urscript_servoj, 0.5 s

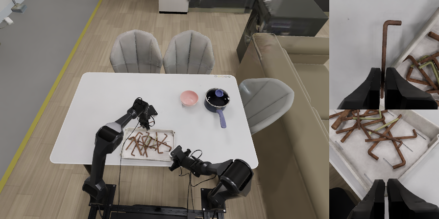R joints 46 86 -15 1 -21 -2, 203 -80 54, 48 50 -72, 72 -69 0, 2. L joints -25 126 -100 3 68 33, 400 113 60, 2 5 -100, -86 -50 -4, 5. Camera -140 -42 1045, 56 2 -83, 4 -100 0
servoj([0.8053, 1.5013, -0.2657, 0.0247, -0.3631, -0.0276]) # right
rq_move(250) # right
servoj([-0.4325, 2.1978, -1.7453, 0.0464, 1.1920, 0.5764]) # left
rq_move(241) # left

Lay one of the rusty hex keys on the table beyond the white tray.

rq_move(247) # right
servoj([-0.4047, 2.2448, -1.8454, -0.0181, 1.1804, 0.1813]) # left
rq_move(255) # left
